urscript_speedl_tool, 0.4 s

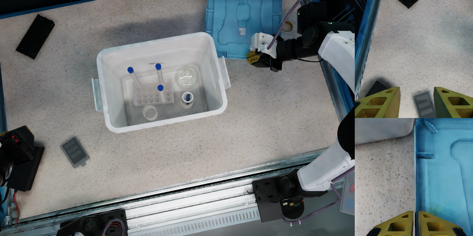R 235 680 295, -68 73 11, 7 -8 99, 2. L -376 531 44, -21 75 63, 94 -1 33, 30. Camera 761, 0 99 15, 100 0 0

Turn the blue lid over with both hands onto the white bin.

speedl(in_tool([-0.002, -0.001, 0.004, 0.00, 0.00, 0.00]), a=5) # right
rq_move(255) # right
speedl(in_tool([0.000, 0.000, 0.000, 0.00, 0.00, 0.00]), a=5) # left
rq_move(173) # left
